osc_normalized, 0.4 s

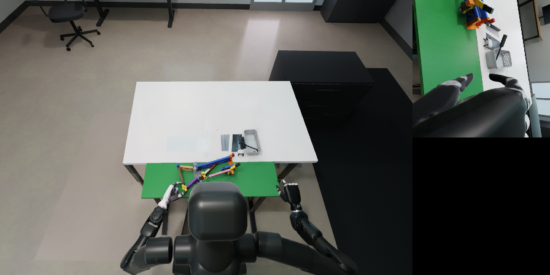R 314 -377 172, 76 39 -52, 61 -14 78, 24, tips 2 91 166, 2 134 185, -10 96 122, -27 101 119, -48 106 117. L 347 141 73, 21 -98 1, 98 21 -1, 44, tips -5 95 165, -3 156 173, 7 110 114, 24 113 115, 42 111 114. Camera -88 40 1249, 56 -3 -83, -4 -100 1

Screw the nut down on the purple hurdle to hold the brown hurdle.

[0.000, 0.000, 0.000, 0.000, 0.000, 0.000, 0.45, 0.000, 0.000, 0.000, 0.000, 0.000, 0.000, 0.000, 0.000, 0.000, 0.000, 0.000, 0.000, 0.000, 0.000, 0.000, -0.011, -0.003, -0.004, -0.006, -0.006, -0.383, 1.00, 0.000, 0.000, 0.000, 0.000, 0.000, 0.000, 0.000, 0.000, 0.000, 0.000, 0.000, 0.000, 0.000, 0.000, 0.000]
